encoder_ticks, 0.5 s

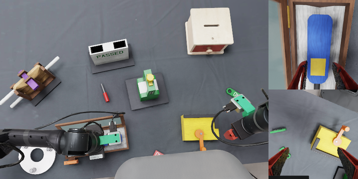R joints 40 119 -24 2 -91 77, 208 -271 187, -8 0 -100, -32 95 3, 98. L joints -12 134 -32 33 87 -12, 228 180 70, 0 -16 -99, -100 -3 0, 34. Camera 211 64 921, 22 -3 -98, -12 -99 0
2503,3399,1778,2075,1014,2921,98,1915,3568,1688,2418,3034,1907,34

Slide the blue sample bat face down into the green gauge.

2500,3395,1782,2072,1014,2922,98,1969,3572,1651,2468,3018,1938,49
